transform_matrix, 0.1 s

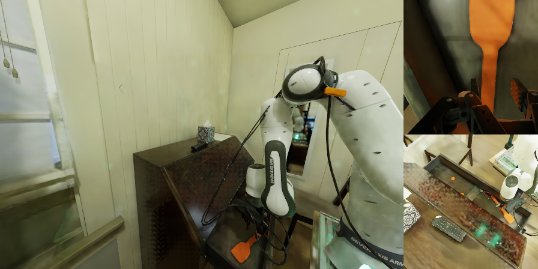R 300 53 67, -7 2 -100, 98 -16 -7, 43. Camera 159 568 642, 70 -68 -19, -69 -72 4
matrix: 0.159 0.985 -0.071 0.300 0.987 -0.158 0.016 0.053 0.004 -0.072 -0.997 0.067; gripper: 0.043

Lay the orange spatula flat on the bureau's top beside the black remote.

matrix: 0.159 0.985 -0.071 0.300 0.987 -0.158 0.016 0.053 0.004 -0.072 -0.997 0.065
